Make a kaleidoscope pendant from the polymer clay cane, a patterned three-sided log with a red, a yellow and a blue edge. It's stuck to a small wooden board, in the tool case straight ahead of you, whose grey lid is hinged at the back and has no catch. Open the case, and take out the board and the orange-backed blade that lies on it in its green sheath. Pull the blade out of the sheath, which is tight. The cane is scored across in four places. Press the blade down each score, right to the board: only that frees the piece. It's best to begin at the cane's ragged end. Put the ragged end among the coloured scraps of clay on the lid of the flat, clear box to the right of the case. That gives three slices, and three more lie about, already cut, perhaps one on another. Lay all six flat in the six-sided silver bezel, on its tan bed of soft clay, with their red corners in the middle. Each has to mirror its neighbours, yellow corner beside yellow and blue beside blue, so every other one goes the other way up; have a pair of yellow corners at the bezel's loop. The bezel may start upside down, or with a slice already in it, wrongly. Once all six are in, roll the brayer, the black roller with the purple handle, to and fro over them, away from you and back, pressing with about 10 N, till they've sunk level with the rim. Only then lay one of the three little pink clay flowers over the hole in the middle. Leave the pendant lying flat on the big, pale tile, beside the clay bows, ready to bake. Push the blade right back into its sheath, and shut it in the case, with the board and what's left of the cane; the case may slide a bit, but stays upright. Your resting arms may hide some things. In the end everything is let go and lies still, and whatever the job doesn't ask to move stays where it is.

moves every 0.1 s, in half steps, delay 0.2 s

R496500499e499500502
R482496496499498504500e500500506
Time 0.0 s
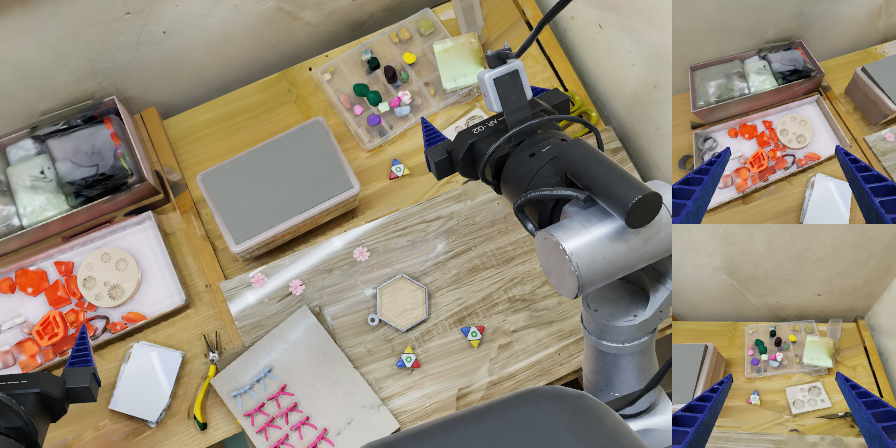C577 R536691334465558573590499544104e577687237 L415695267495560580600499507104e435665151

R464492494497496508500e502498513
R449488489494492511500e503496522
R433488481491490514500e503494527
R424486476491488514500e504494531
R414488466488486515500e505492535
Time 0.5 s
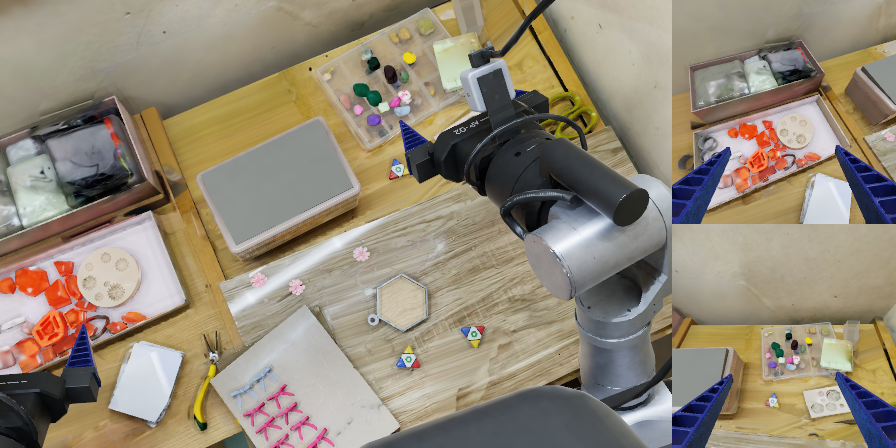C577 R528689332458558570588508547104e577686240 L415695267495560580600499507104e435665151

R411490457485486514500e505490540
R410494448481486512500e506486544
R413500438480486510500e505484546
R422508431477486507500e504482548
R431514423474488502500e504478550
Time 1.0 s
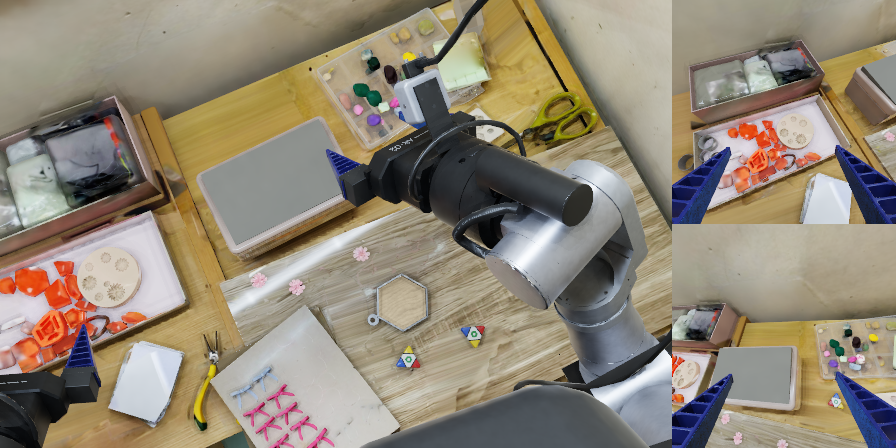C577 R505687321443560556580527553104e579683250 L415695267495560580600499507104e435665151

R445520422473490497500e503476552
R458528420473492493500e504472550
R476538422472496488500e506470551
R493544423472498484500e506468549
R509548431473502480500e505466546
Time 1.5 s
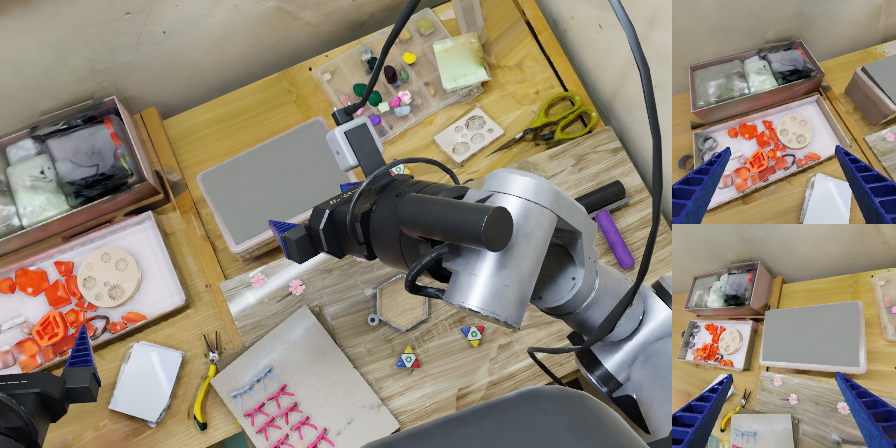C577 R490692300439572534576541550104e580677263 L415695267495560580600499507104e435665151

R523550440476508477500e503464546
R535552447480510472500e502464543
R547550455483512471500e503464541
R556548467485516471500e507464536
R564544475487518470500e506464532
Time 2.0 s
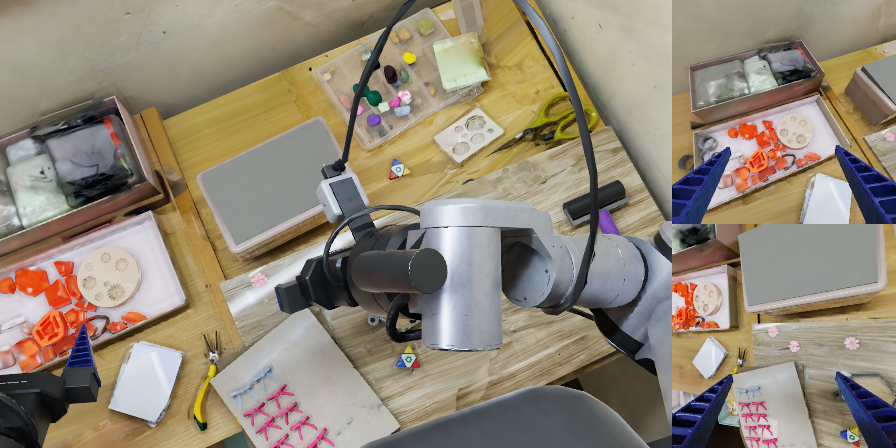C577 R494705282457588518587535534104e581669274 L415695267495560580600499507104e435665151

R565538482491520471500e505466529
R565532491495520473500e503466527
R563528494497518473500e505470523
R559522499497518478500e504474518
R552516501498516480500e506476515
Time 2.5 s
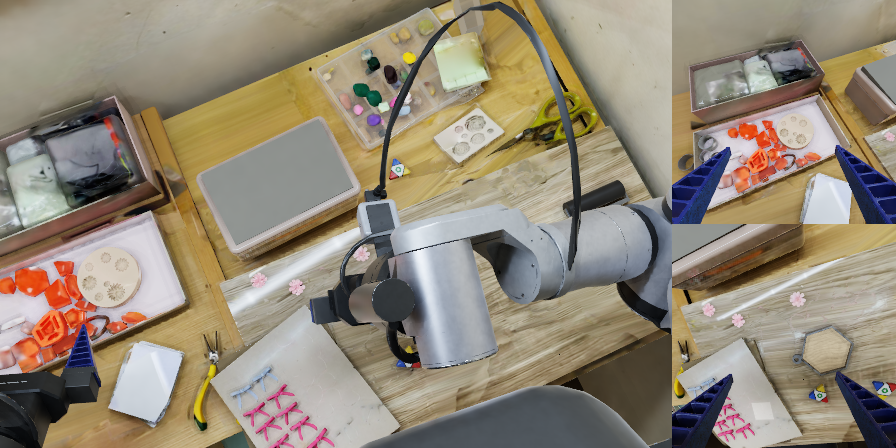C577 R511715276484598514598515514104e582660282 L415695267495560580600499507104e435665151

R544512502500514483500e502480511
R531508502500510489500e501486509
R520504505500504494500e502492505
R508500503e499496502
hold
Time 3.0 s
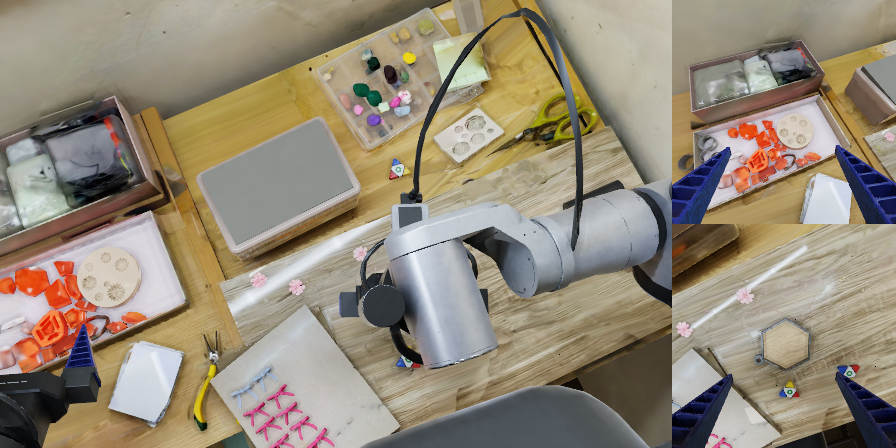C577 R521718276499599513600501502104e583655285 L415695267495560580600499507104e435665151

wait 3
R501526504494502500492
R500546506487502500492
R505536504490504499495e507484509
R501530503492502499490e504476514
R499530508492500499491
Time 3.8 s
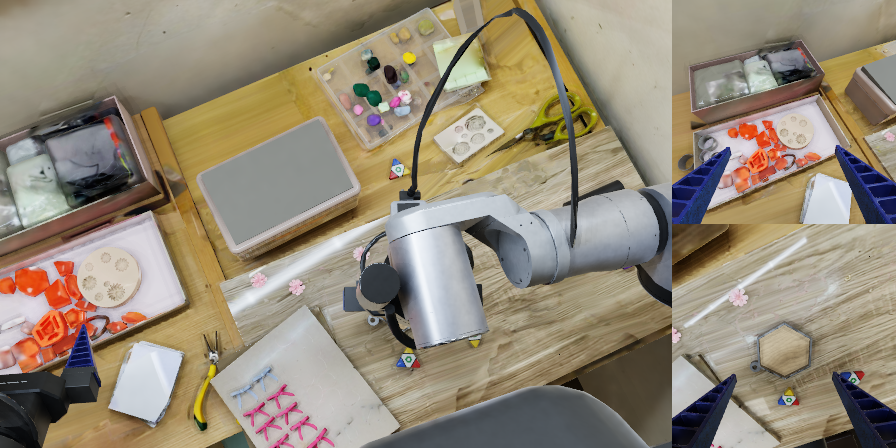C577 R522724277500600508600500501097e585656285 L415695267495560580600499507104e435665151

R502532505492502499495
R501526503494502500500
R502520501
R498516499496500499500e496494505
R496514499e496494505
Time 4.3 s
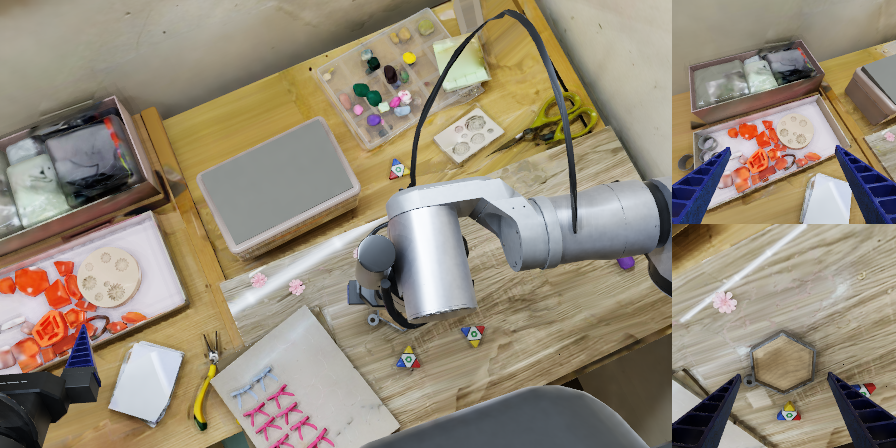C577 R522731278500600502600500500088e585654286 L415695267495560580600499507104e435665151

R497512501
R498512499
R499514497
R499512497
R499506497
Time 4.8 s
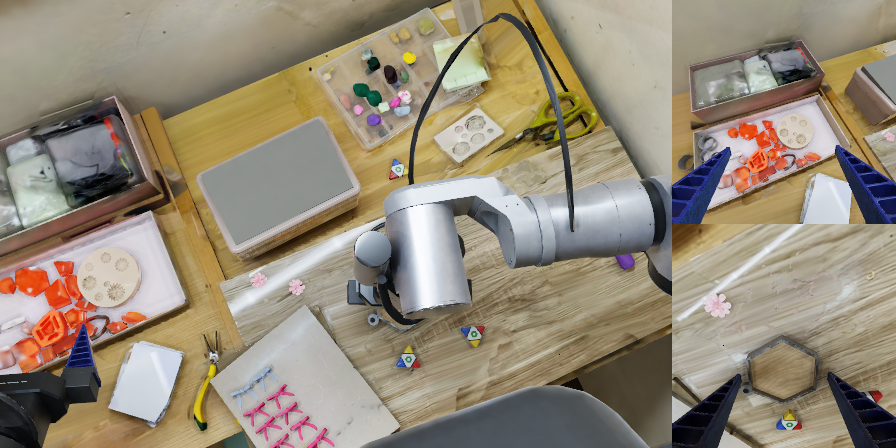C577 R522734278501600500600499500088e585653286 L415695267495560580600499507104e435665151

hold
hold
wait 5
R498500499499500502483
R498500499499500502483
R502500501500500500491
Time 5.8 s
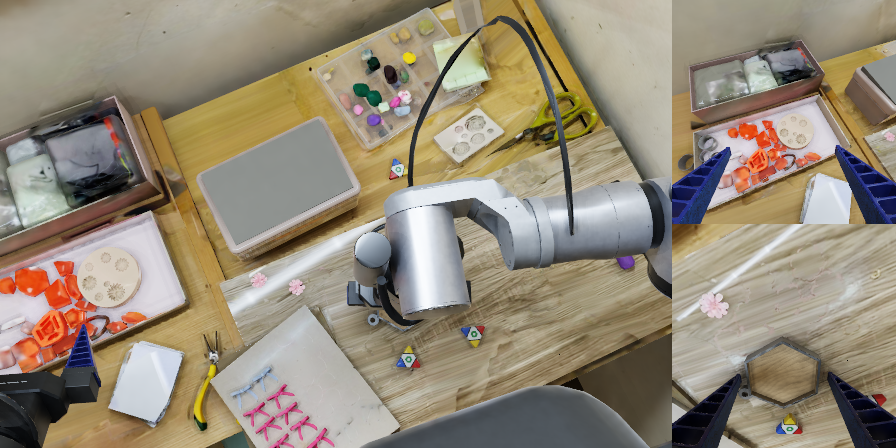C577 R522735278500600500600500500084e585654286 L415695267495560580600499507104e435665151

hold
hold
hold
R501498503500500500483
R502498501500500500483
R500500500500500500486
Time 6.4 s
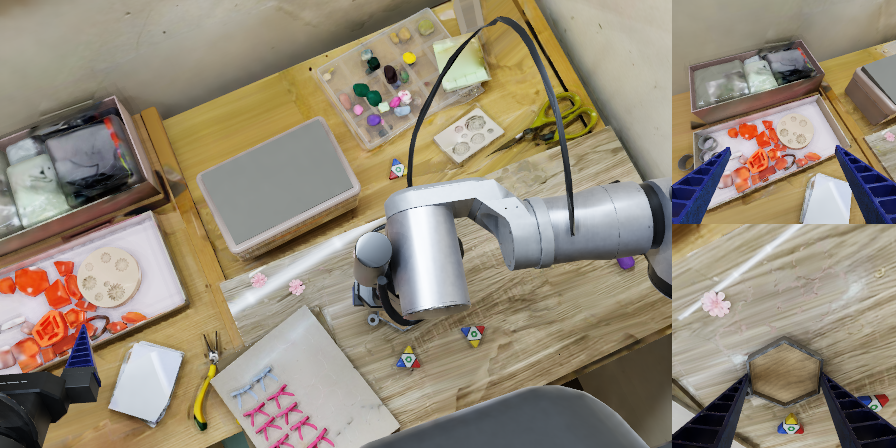C577 R522735278500600500600500500070e585654286 L415695267495560580600499507104e435665151

R500500500500500500486
R500500500500500500486
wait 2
R498476499
R498452499500498500490
R472446490500462500490
R451452477500428500490
R437472468501416503490
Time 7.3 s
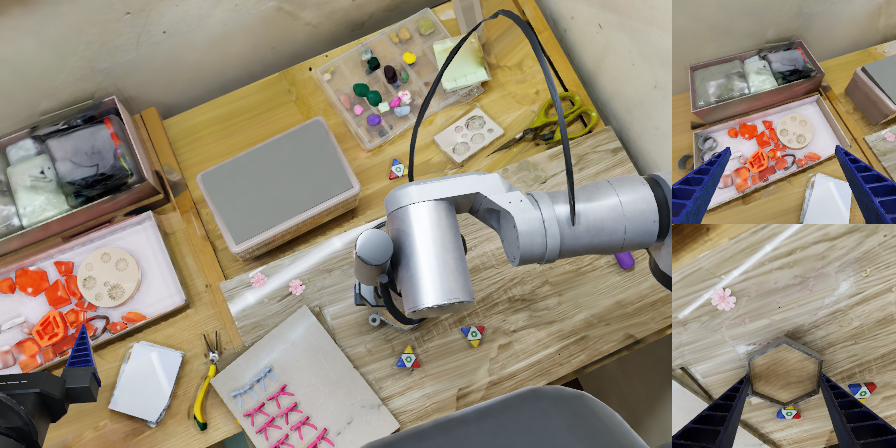C577 R521729277501600499600499507069e583652287 L415695267495560580600499507104e435665151

R440492471502412501490e416472517
R440498466501412498490e409472511
R438498470503412499490
R439500468500412500490
R441500469500412500490
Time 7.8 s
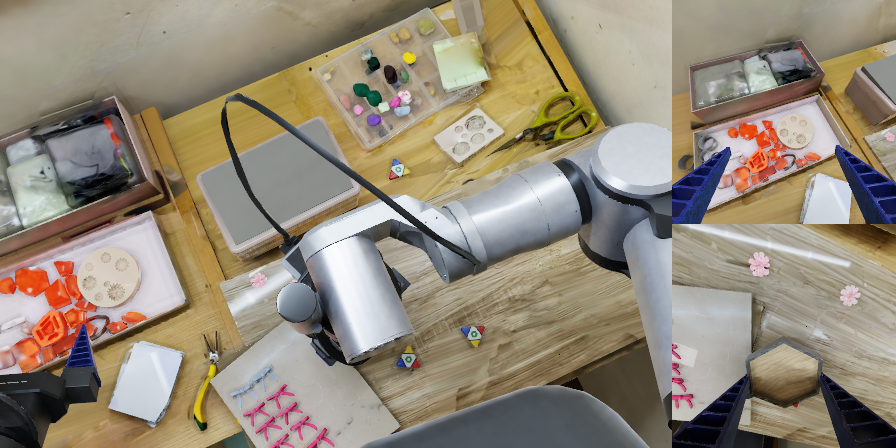C577 R506724269500600500564500577069e563646291 L415695267495560580600499507104e435665151

R445502470502420501490
R448504472500428500490
R466522482501452498490
R480538491502472501490
R492536497500486500490
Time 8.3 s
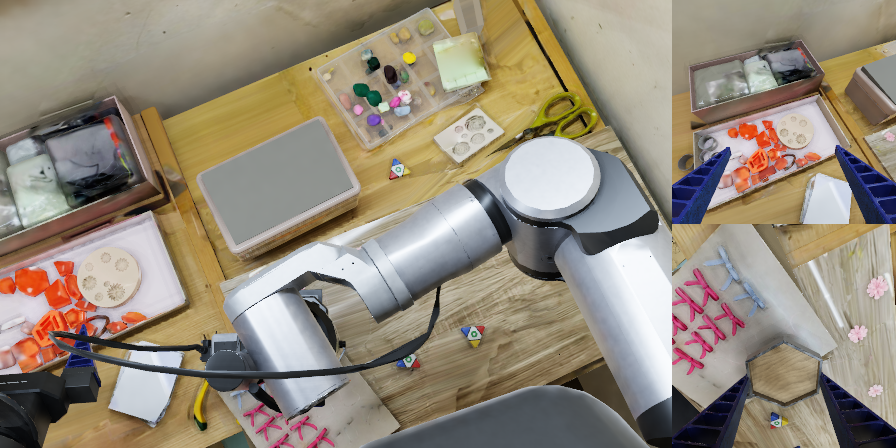C577 R491726261500600500495500600069e545643288 L415695267495560580600499507104e435665151

R499528497e491504495
R500514500e494498498
hold
hold
hold
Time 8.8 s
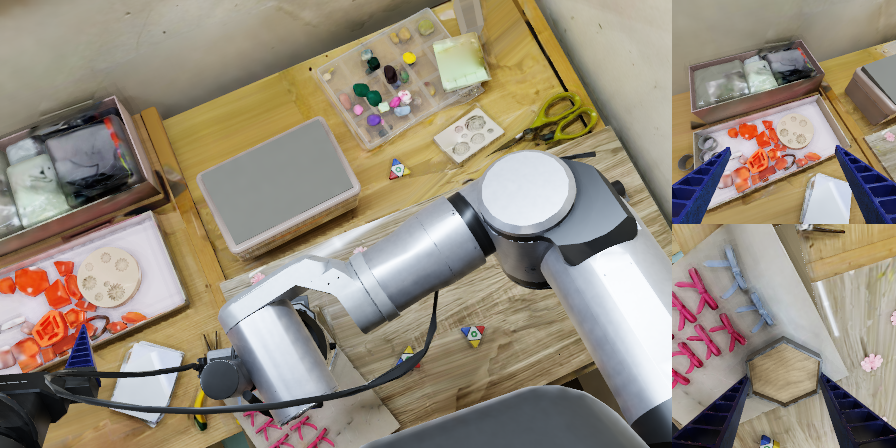C577 R490732260500600500485500599069e542645286 L415695267495560580600499507104e435665151

R499500497500500500514
R499500497500500500514
R500500500500500500510
hold
hold
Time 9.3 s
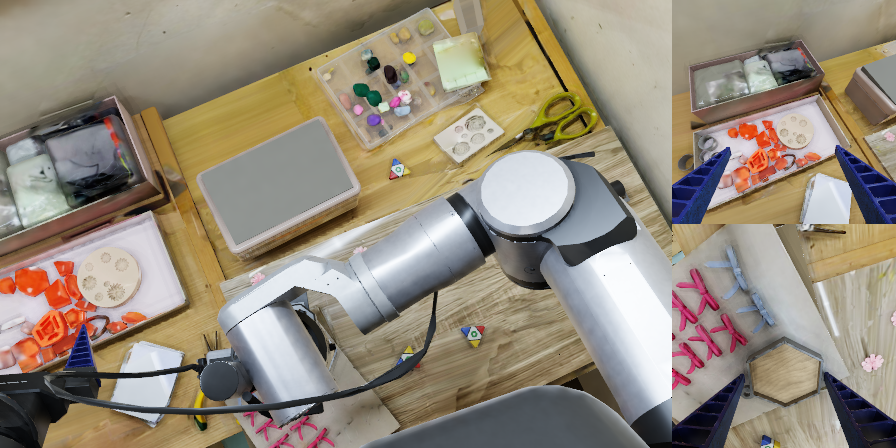C577 R490732260500600500485500599081e542645286 L415695267495560580600499507104e435665151

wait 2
R500480500
R500460500
R530458506502518501495
R562464511500534500495
R589482512498542499490
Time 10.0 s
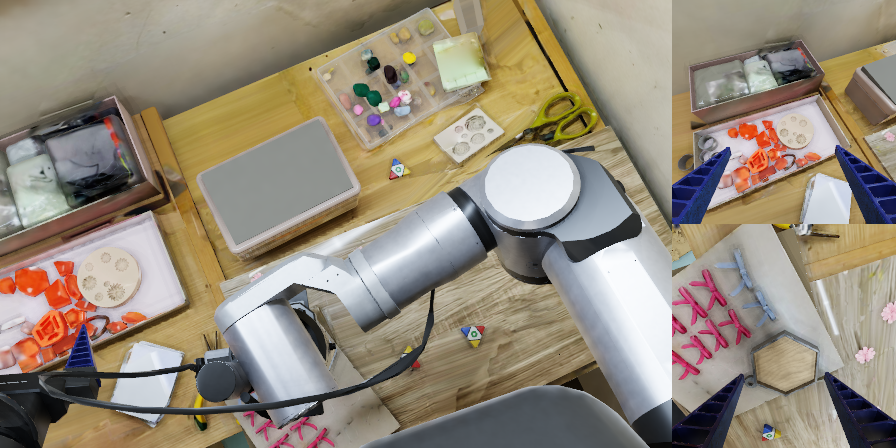C577 R491727260500600500489500599081e544643287 L415695267495560580600499507104e435665151

R598494511500548500492
R604500511500550500489
R602500510500550500492
R602500510498550499488
R602500510497550501492
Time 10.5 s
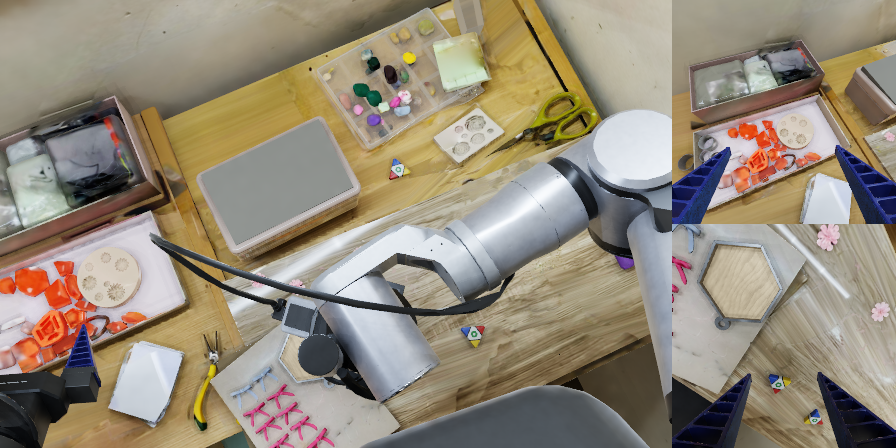C577 R515724265501600501533499594066e567641293 L415695267495560580600499507104e435665151

R600500511499550502489
R599500509500548500492
R580506507500538500492
R562514505500530500495
R532520500500516500500
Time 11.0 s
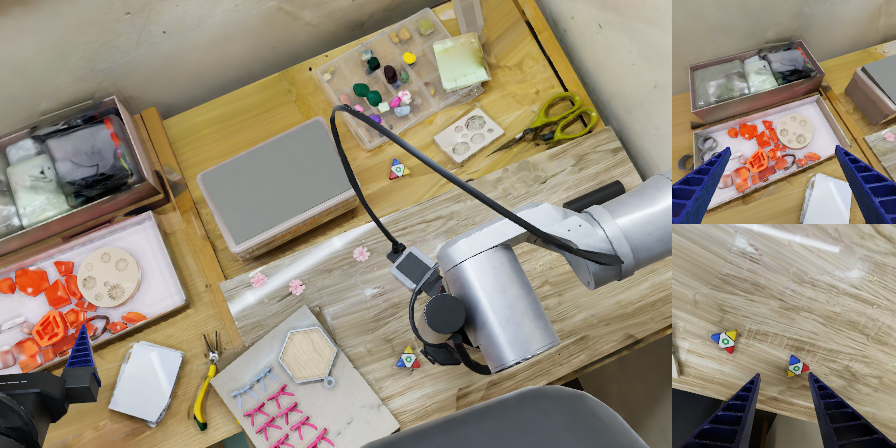C577 R541724268501600500571499570049e595638290 L415695267495560580600499507104e435665151

R511524500
R501516498
R501506498
hold
hold
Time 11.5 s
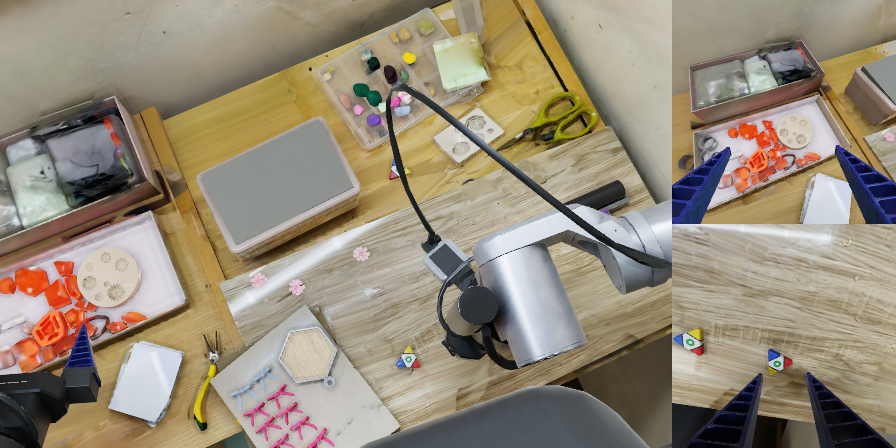C577 R547728269501600501578499562045e603637286 L415695267495560580600499507104e435665151

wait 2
R499510497499504502500
R499516496499506502500
R502518494498506499500
R499514496498506499500
R499508497
R501508498
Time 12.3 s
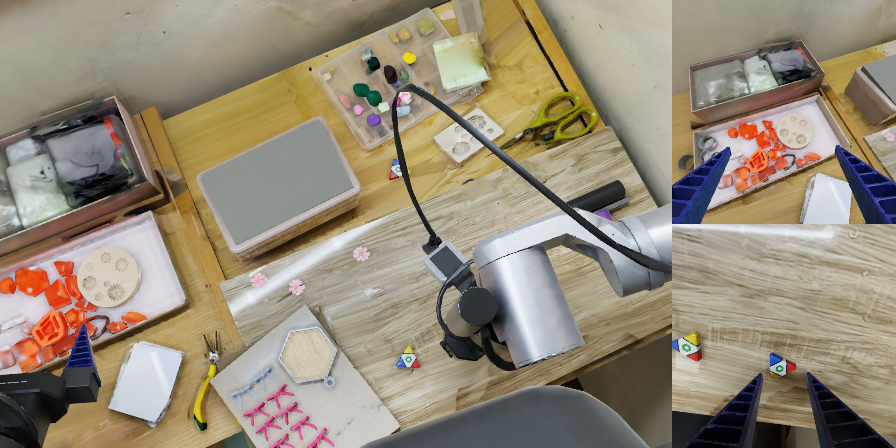C577 R547732268500600500580500560045e603639285 L415695267495560580600499507104e435665151

R501512498
R501512498
R501510498
R500506500
hold
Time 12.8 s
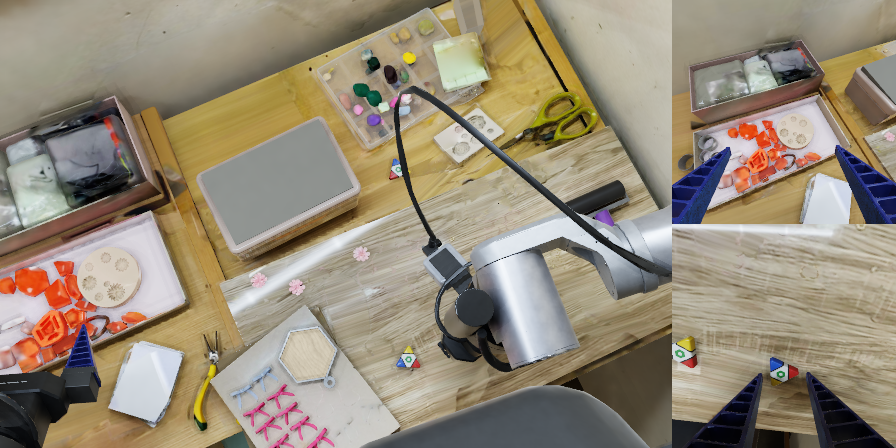C577 R546734268500600500581500559045e603641285 L415695267495560580600499507104e435665151

hold
hold
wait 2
R500500500500500500477
R500500500500500500477
R500500500500500500488
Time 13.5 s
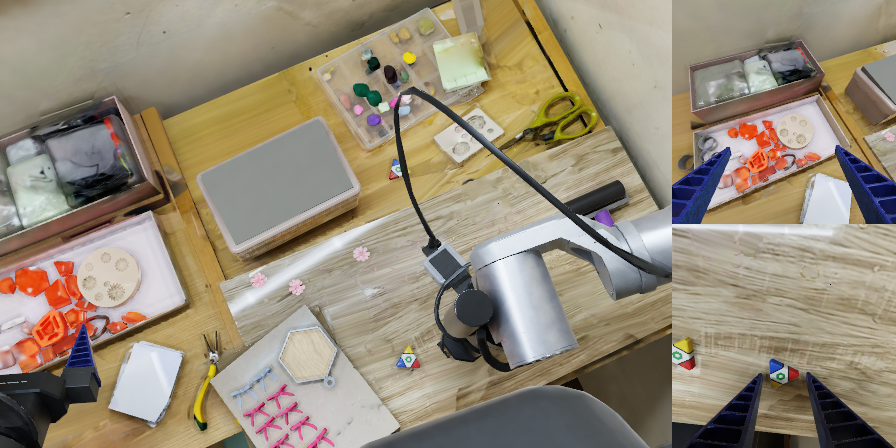C577 R546735268500600500581500559040e603641285 L415695267495560580600499507104e435665151

hold
R500500500500500500495
R500500500500500500495
R500500500500500500506
hold
R500480500
R500458500
R469446498502484501500
R439446492502466501500
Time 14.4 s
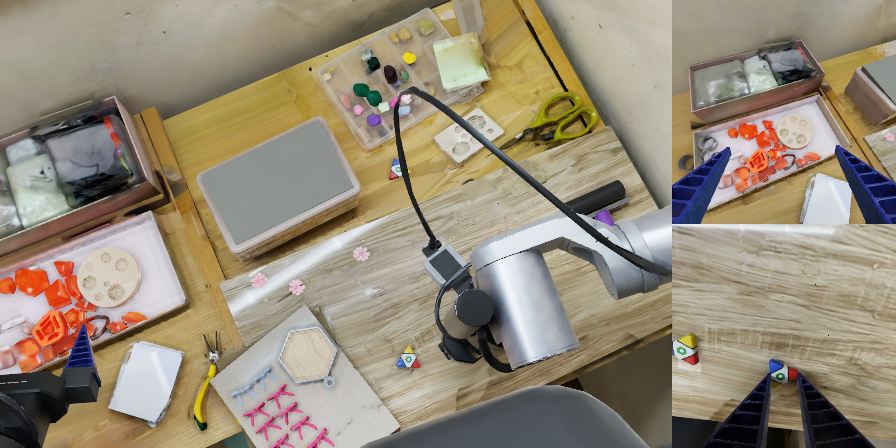C577 R547732267500600499581501559027e601641286 L415695267495560580600499507104e435665151

R410468484501452503500
R402490483502446501500
R401498480501446498500
R400498484503448499500
R400500484502446501500
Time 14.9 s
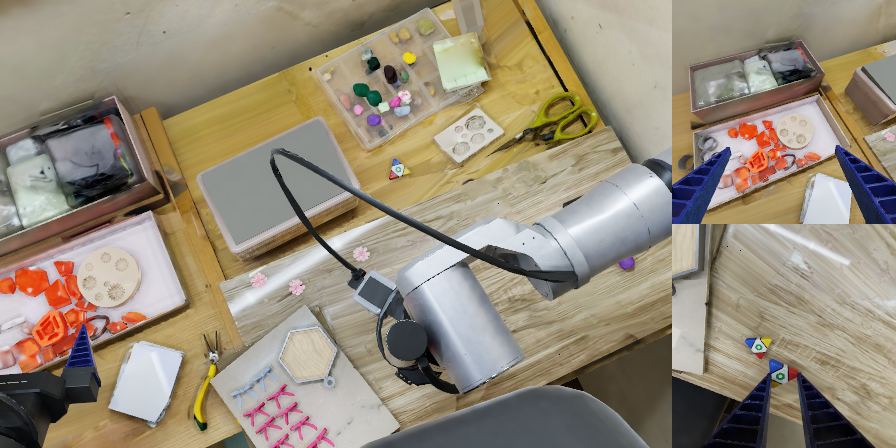C577 R527724263500600499553501585027e581642292 L415695267495560580600499507104e435665151

R402500483500446500500
R404500484501450498500
R403500486502450501500
R421502490502458501500
R437506491503468499500
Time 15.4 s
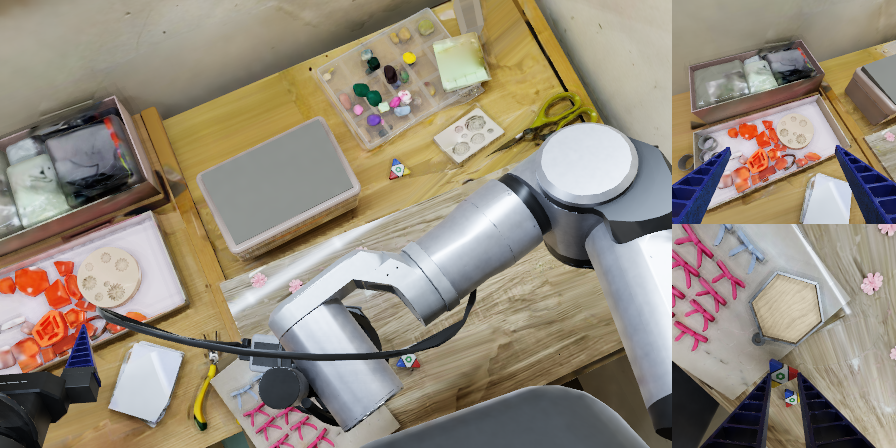C577 R501724258500600499505501600028e552643290 L415695267495560580600499507104e435665151

R467516497501484498500
R491520501
R501514503
R501504498
hold
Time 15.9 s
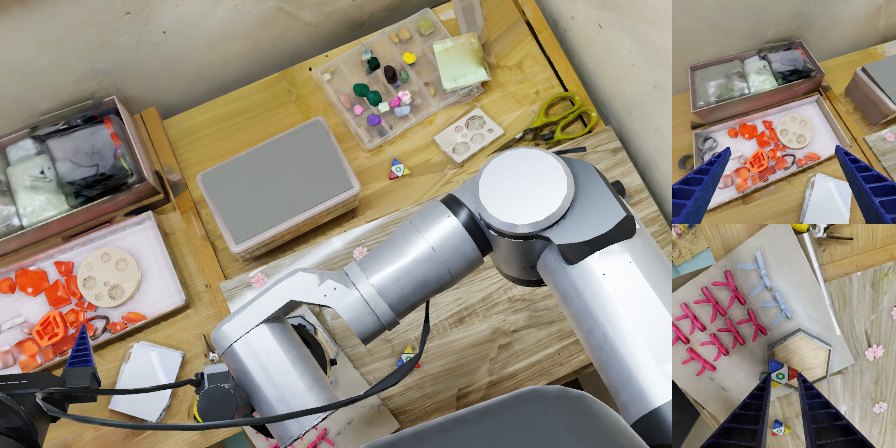C577 R490727256501600500485500599028e541643286 L415695267495560580600499507104e435665151

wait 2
R502506501
R501510503
R501510503
R499508502
R500508500
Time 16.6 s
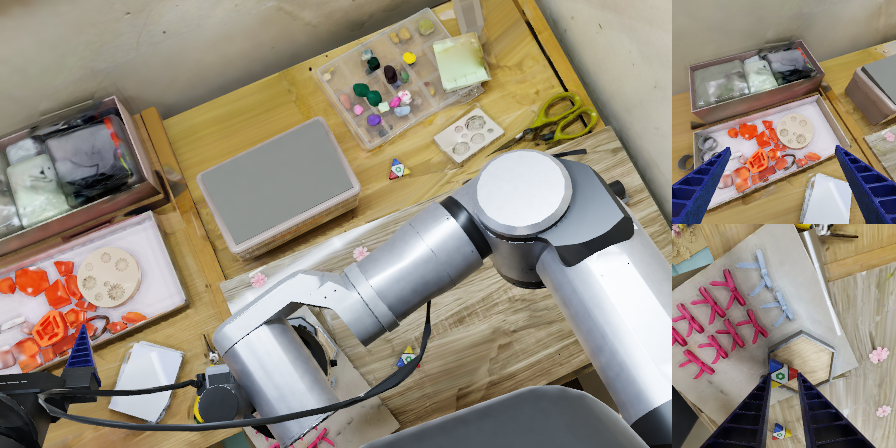C577 R490729256501600500485500599028e541644285 L415695267495560580600499507104e435665151

R500506500
hold
hold
hold
hold
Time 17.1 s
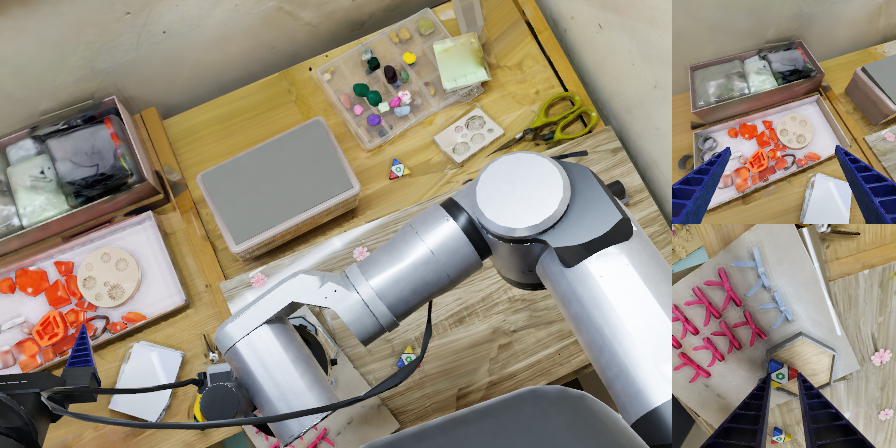C577 R490730256501600500485500599028e541644285 L415695267495560580600499507104e435665151

hold
R500500500500500500514
R500500500500500500510
R500500500500500500505
hold
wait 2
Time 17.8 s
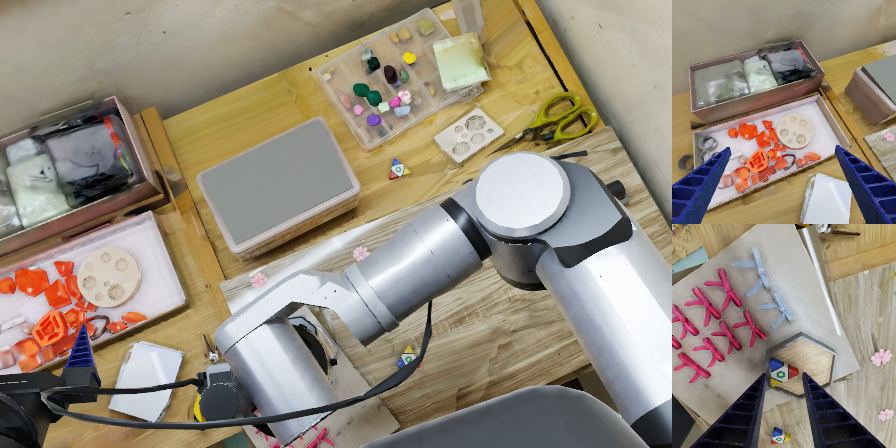C577 R490730256501600500485500599038e541644286 L415695267495560580600499507104e435665151

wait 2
R500478500
R500456500
R510446531501510503500
R524446559501520503500
R536466586502530501500
R539488596500534500500
R546500600498536499500
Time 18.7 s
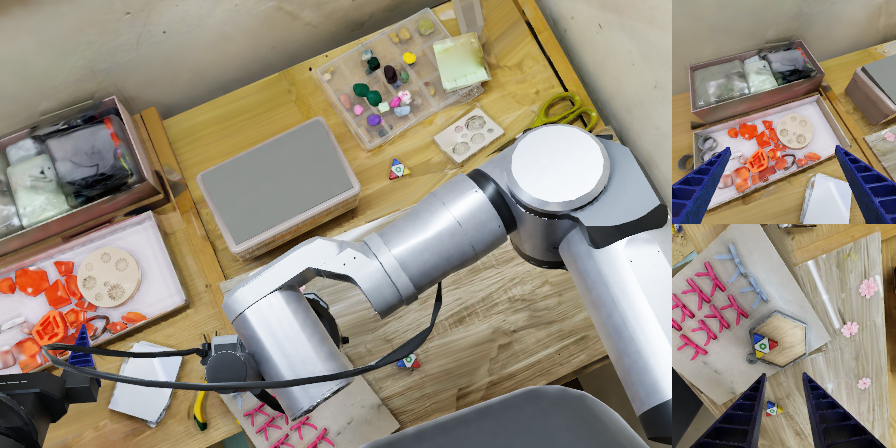C577 R494720264500600500495500600038e547639290 L415695267495560580600499507104e435665151

R545500602500536500500
R545498602500536500500
R545498602500536500500
R546498605500538500505
R545500602500538500505
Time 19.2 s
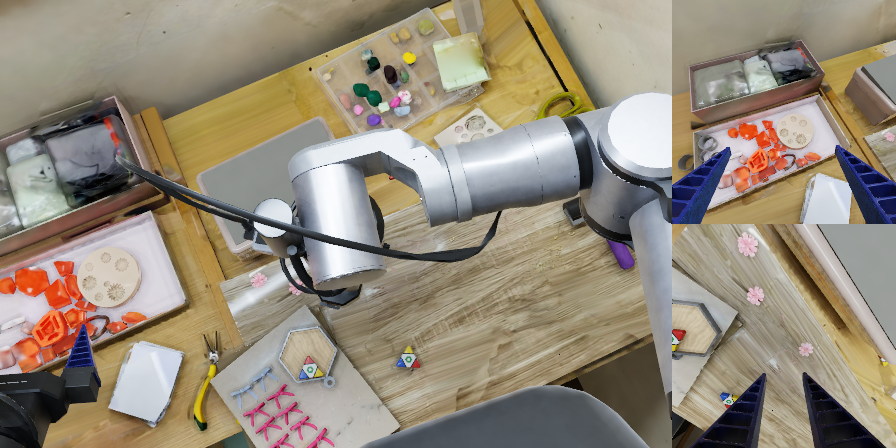C577 R505719290500600500526500596038e563636295 L415695267495560580600499507104e435665151

R544500604500538500500
R547498603500536500500
R546508600500536500500
R541522595500534500500
R525548555500522500500
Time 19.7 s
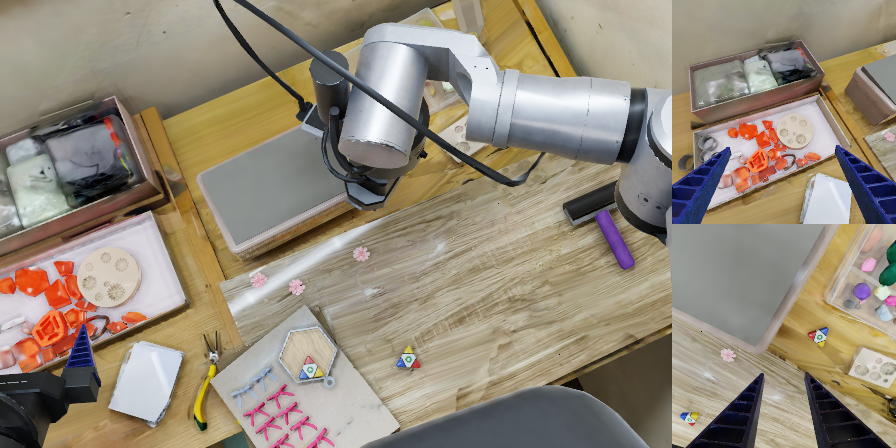C577 R517720317500600500556500583042e570634295 L415695267495560580600499507104e435665151

R509566518500510500500
R503558499
R504540501
R501518503
R501506498
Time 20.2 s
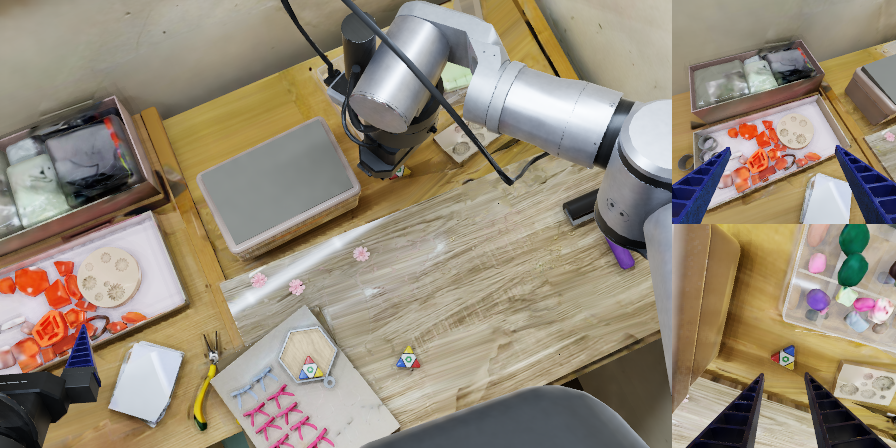C577 R521732327500600500566500575042e567639294 L415695267495560580600499507104e435665151

hold
hold
R501508498
R499516496500504500500
R500518494
R501514496500504500500
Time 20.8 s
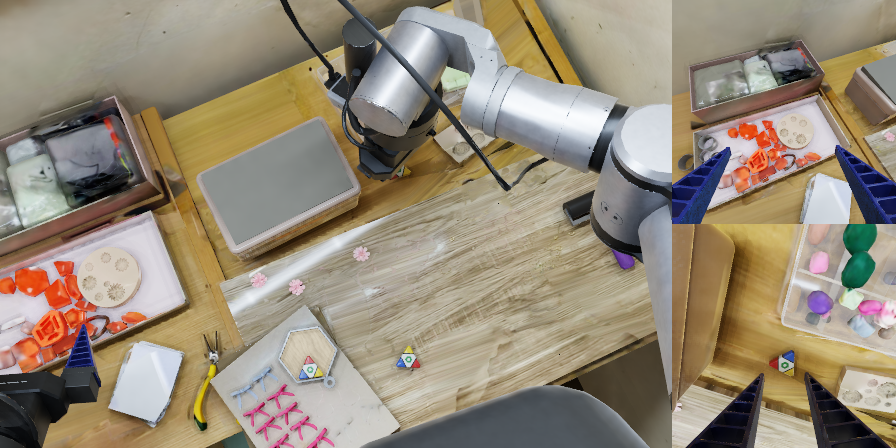C577 R521734327500600500567500575042e567641293 L415695267495560580600499507104e435665151

R501508498
R500508500
R500512500
R503514499
R500510500
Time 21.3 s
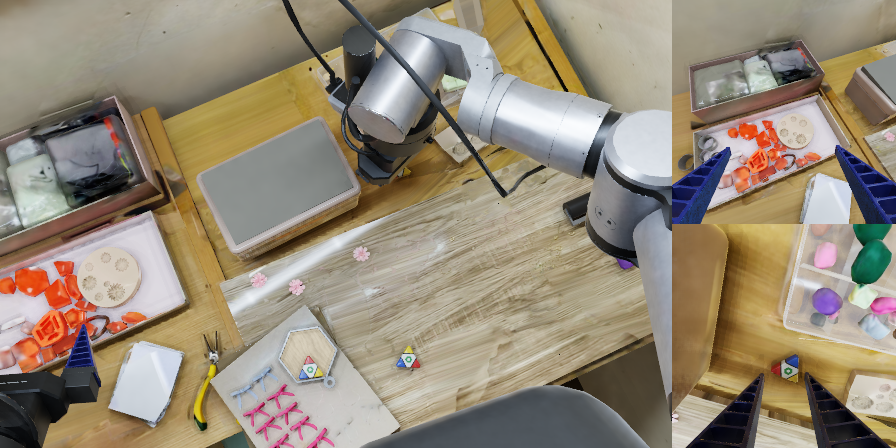C577 R521738326500600500568500573042e566643293 L415695267495560580600499507104e435665151

R500504500
hold
hold
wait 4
R502500501500502500480
R500500500500500500480
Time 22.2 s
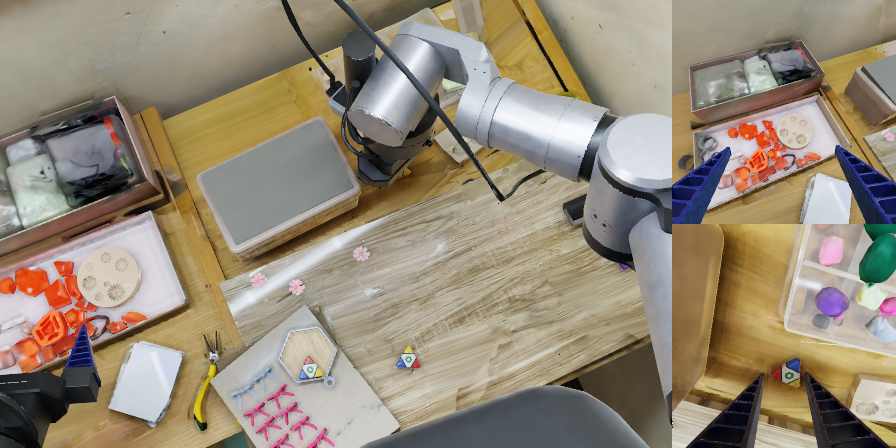C577 R521739326500600500568500573042e565644292 L415695267495560580600499507104e435665151

R500500500500500500489
R499500502500500500495
R499500502500500500495
hold
R498500499500500500506
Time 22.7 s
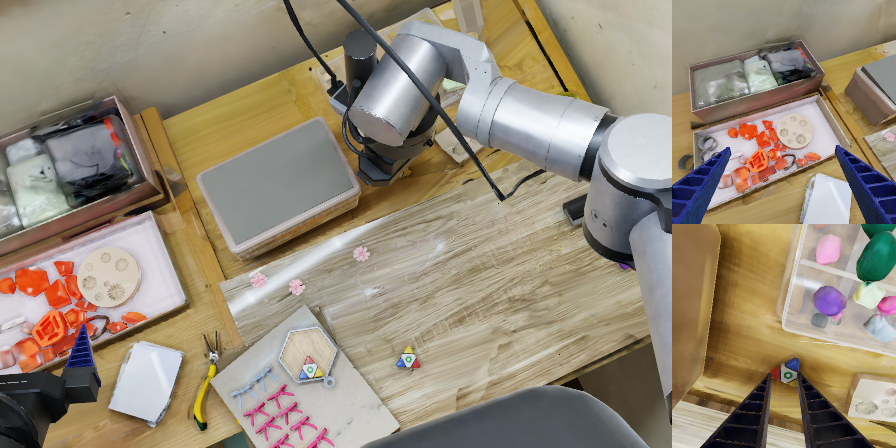C577 R521739326500600500569500573028e566643293 L415695267495560580600499507104e435665151

hold
R498476499
R498450499
R496418501
R493400495499496502500
R475422464501482503500
R458454431502468501500
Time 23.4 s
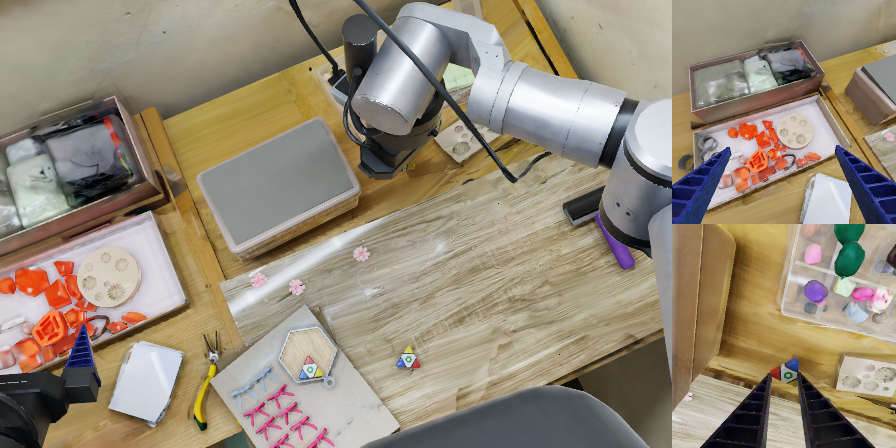C577 R522728326501600500569500573028e569638294 L415695267495560580600499507104e435665151

R450482406498460499500
R449494408500460500500
R449500404500458500500
R451498405500458500500
R451498405500460500500
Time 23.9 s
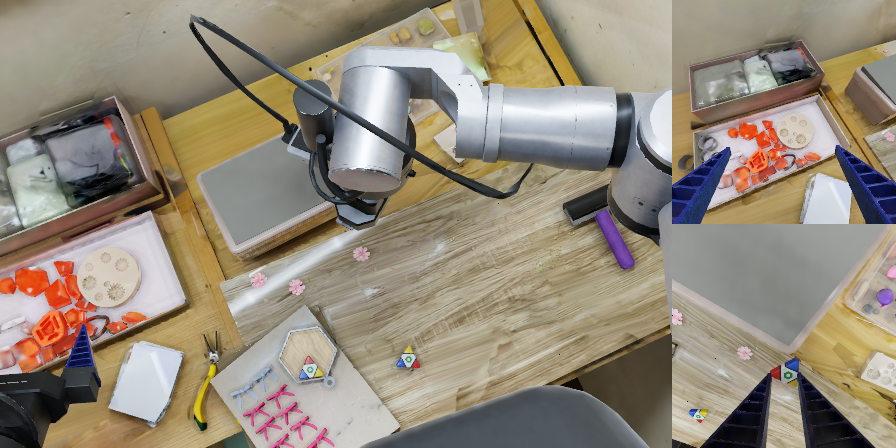C577 R511719307500600500545500589028e568634295 L415695267495560580600499507104e435665151

R451498405500460500500
R451498405500460500500
R452498405500460500500
R452500407500460500500
R453500410500460500500
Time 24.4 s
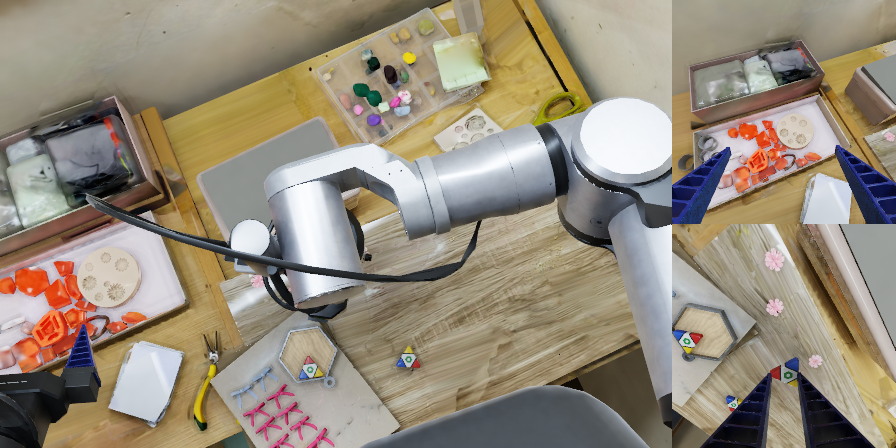C577 R498719282500600500510500599028e556637293 L415695267495560580600499507104e435665151

R467520436500472500500
R480540461502484501500
R494542485501494498500
R500532494
R499516502
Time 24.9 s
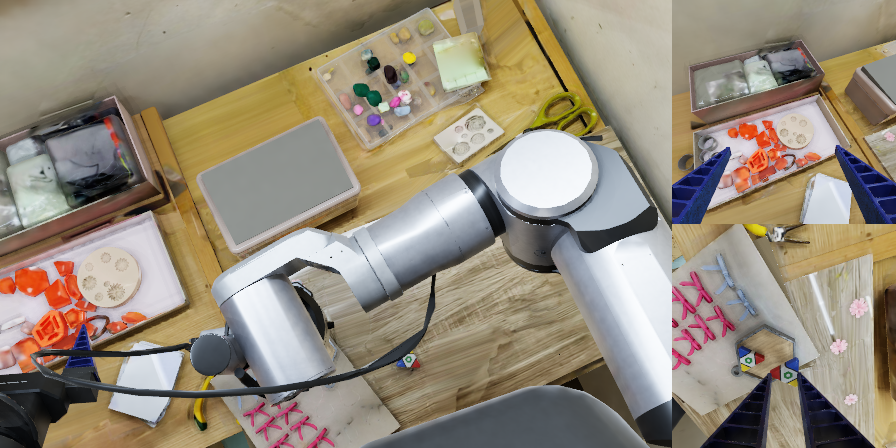C577 R489724265500600500485500599028e544640288 L415695267495560580600499507104e435665151

R499504497
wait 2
R501504498
R499508497500502500500
R501510498
R500508500
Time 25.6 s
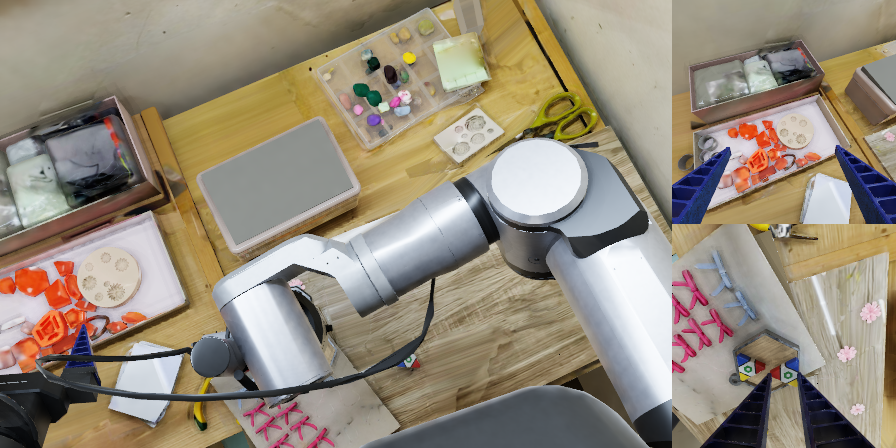C577 R489728265500600500485500599028e543642287 L415695267495560580600499507104e435665151

R500506500
hold
hold
hold
hold
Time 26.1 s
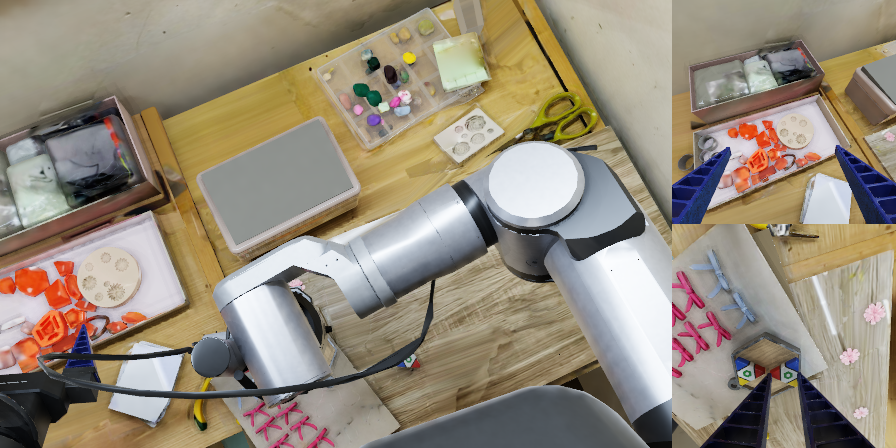C577 R489729265500600500486500599028e543643287 L415695267495560580600499507104e435665151

hold
R500500500500500500514
R500500500500500500510
R500500500500500500505
hold
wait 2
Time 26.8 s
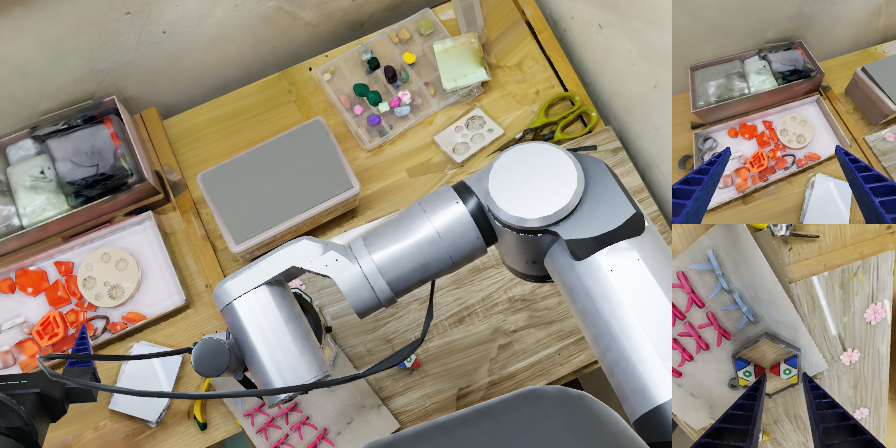C577 R489729265500600500486500599038e543643287 L415695267495560580600499507104e435665151

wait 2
R502480501500504500500
R504460499500506500500
R522468499502542501500
R542488495502576501500
R553500493500584500500
R551500492497588501500
R552498491497588501500
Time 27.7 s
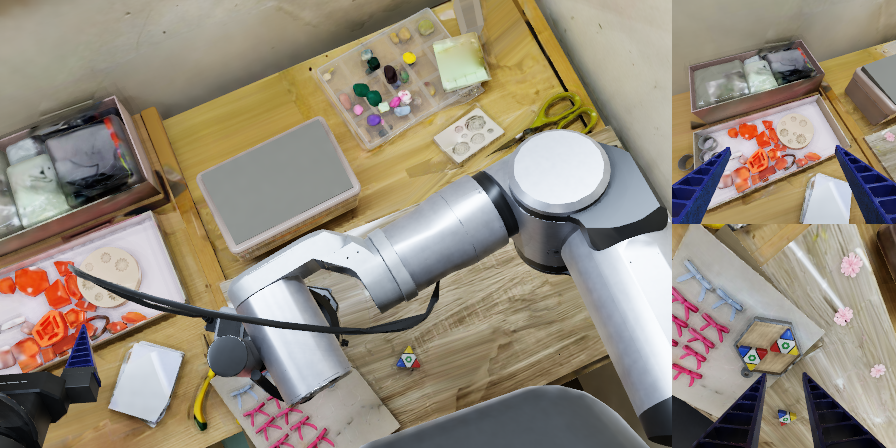C577 R495724264500600501526499596038e549643289 L415695267495560580600499507104e435665151

R554498491500588500500
R552498491500588500504
R552498491500588500500e564506503
R554498491500588500500e567502502
R554500491500588500500
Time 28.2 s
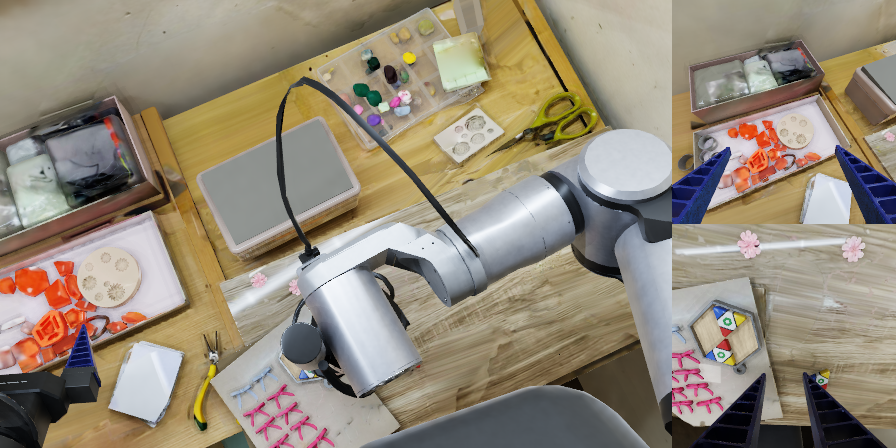C577 R508724262500600500591500542040e565648290 L415695267495560580600499507104e435665151

R550500490497584501500
R548498491499580502500
R540504495500566500500
R534510493498550499500e541500491
R520518496500528500500e522496497
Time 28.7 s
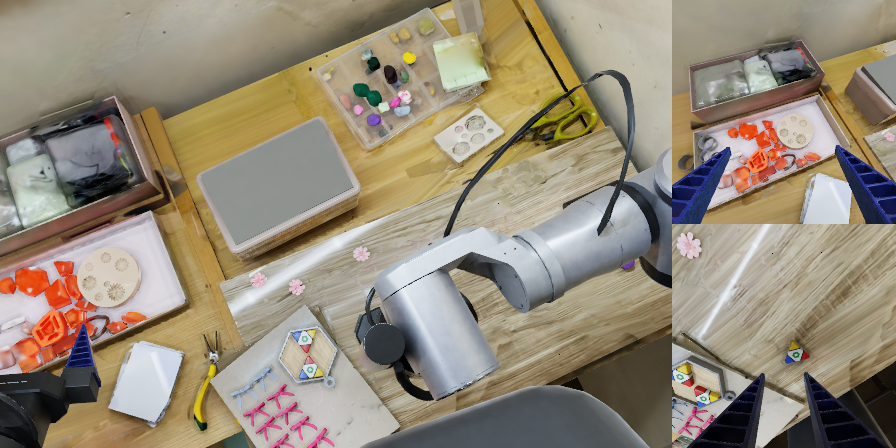C577 R521725260500600500593500464041e581651288 L415695267495560580600499507104e435665151

R509526499500506500500
R503516499
R504504501
hold
hold
